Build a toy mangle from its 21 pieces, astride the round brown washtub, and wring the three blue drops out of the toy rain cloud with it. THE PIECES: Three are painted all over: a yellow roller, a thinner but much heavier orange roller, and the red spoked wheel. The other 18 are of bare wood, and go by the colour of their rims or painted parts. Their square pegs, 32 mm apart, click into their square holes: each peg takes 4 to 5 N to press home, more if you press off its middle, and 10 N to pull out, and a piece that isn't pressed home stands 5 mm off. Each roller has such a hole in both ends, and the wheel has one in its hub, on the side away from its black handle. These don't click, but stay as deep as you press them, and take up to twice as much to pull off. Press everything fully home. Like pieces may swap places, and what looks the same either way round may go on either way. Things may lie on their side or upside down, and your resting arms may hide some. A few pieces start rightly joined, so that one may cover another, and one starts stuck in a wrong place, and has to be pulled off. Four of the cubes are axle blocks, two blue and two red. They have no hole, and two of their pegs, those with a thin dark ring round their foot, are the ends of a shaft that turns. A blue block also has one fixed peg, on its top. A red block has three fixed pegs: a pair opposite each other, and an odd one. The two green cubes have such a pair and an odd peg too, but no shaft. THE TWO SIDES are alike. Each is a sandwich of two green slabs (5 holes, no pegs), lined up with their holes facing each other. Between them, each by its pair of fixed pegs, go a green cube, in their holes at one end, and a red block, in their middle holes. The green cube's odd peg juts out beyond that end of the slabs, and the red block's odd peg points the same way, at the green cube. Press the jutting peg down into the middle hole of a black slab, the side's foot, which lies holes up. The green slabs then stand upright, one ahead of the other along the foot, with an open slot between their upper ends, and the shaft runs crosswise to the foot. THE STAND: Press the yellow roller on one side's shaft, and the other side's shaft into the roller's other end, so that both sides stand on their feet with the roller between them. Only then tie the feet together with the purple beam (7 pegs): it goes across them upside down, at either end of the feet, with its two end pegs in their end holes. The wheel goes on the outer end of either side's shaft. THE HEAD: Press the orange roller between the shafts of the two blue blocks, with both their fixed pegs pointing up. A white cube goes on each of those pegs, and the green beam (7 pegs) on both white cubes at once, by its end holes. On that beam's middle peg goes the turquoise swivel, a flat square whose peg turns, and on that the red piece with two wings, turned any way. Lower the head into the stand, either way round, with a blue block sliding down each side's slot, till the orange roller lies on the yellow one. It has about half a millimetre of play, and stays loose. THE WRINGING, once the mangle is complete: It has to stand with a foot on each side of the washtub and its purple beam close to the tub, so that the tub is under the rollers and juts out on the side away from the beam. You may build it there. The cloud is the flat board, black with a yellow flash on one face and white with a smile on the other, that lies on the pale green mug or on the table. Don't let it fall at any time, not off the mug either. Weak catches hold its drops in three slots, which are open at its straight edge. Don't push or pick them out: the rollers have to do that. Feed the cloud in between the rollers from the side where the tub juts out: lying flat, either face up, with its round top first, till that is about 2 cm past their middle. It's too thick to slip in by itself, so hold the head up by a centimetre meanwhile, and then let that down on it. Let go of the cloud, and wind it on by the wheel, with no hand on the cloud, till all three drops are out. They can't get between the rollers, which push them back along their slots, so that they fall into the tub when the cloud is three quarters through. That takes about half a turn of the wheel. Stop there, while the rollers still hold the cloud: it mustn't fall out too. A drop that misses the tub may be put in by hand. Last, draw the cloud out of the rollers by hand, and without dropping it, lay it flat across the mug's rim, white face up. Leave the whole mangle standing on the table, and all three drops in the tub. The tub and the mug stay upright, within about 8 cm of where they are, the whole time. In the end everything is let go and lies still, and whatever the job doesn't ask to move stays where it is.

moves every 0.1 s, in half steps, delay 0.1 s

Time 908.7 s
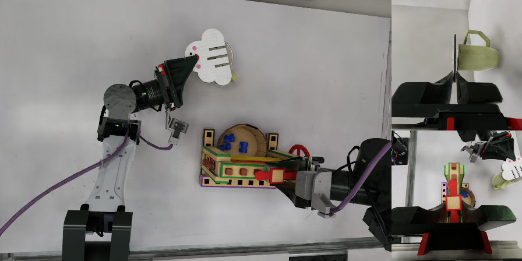C600 R560628220415552505506501600031 L524643281595502532499600497006

L507494504507498501495
L507494504506498499495
L507494504506498499495
L506494502506498499495
L506496502
L506496502
L504496501
L503496503
L504494501
L504494501
L504496501
L503494503
L503494503
L503496503
R498496499502498501490 L504496501
R497490500 L504498501
R496484502505498504490 L504500501
R493480502506498505490 L504502501
R492474504508496506490 L504502501
R490468502511496509490 L504504501
